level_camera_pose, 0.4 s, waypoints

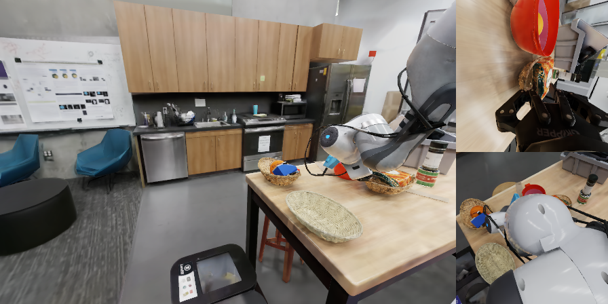R 595 323 671, 80 51 30, 48 -86 18, 40. Camera 414, 0 33 94, 100 1 0
R649581418580551530548414518040

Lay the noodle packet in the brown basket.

R645578416580551530548414518040
